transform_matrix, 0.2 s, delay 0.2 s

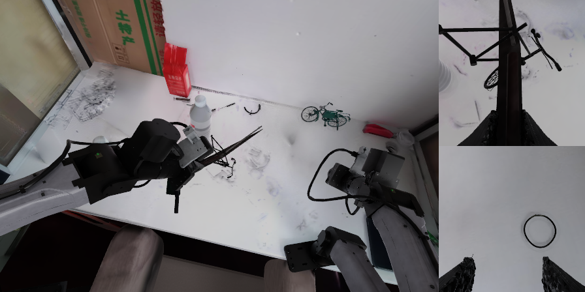R 199 -511 77, 50 -29 -82, -58 -82 -6, 53. L 251 -75 172, 26 -67 -70, -93 -36 0, 20. Camera 23 -58 678, 47 -14 -87, -15 -99 7
right matrix: 0.648 -0.576 0.499 0.199 -0.499 -0.816 -0.294 -0.511 0.576 -0.059 -0.815 0.077; gripper: 0.053
left matrix: 0.257 -0.932 0.258 0.251 -0.649 -0.364 -0.668 -0.075 0.716 0.004 -0.698 0.172; gripper: 0.020

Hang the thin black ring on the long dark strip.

right matrix: 0.614 -0.497 0.613 0.203 -0.366 -0.867 -0.337 -0.538 0.699 -0.018 -0.715 0.067
left matrix: 0.256 -0.932 0.258 0.251 -0.647 -0.363 -0.670 -0.075 0.718 0.004 -0.696 0.172; gripper: 0.000
